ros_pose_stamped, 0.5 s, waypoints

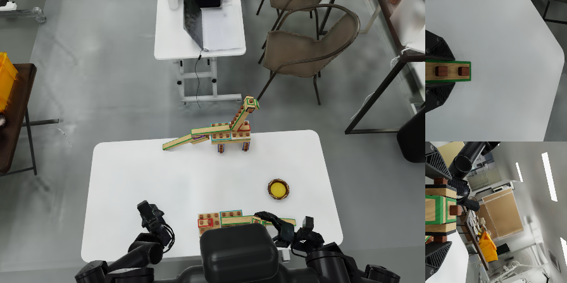R 245 -116 247, 34 93 11, 89 -28 -36, 85. L 390 333 33, 60 35 -72, 50 -86 0, 31. Camera 7 38 1464, 45 -2 -89, -7 -100 -1
right_pose: {position: {x: 0.2449, y: -0.1155, z: 0.2469}, orientation: {x: -0.608, y: -0.276, z: -0.521, w: 0.532}}
right_gripper: {position: 0.0851}
left_pose: {position: {x: 0.3902, y: 0.3334, z: 0.0328}, orientation: {x: -0.895, y: -0.243, z: -0.362, w: 0.096}}
left_gripper: {position: 0.0313}

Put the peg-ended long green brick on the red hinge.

right_pose: {position: {x: 0.2367, y: -0.0485, z: 0.2501}, orientation: {x: -0.566, y: -0.323, z: -0.591, w: 0.475}}
right_gripper: {position: 0.0442}
left_pose: {position: {x: 0.3844, y: 0.3106, z: 0.0632}, orientation: {x: -0.911, y: -0.279, z: -0.301, w: 0.040}}
left_gripper: {position: 0.0000}
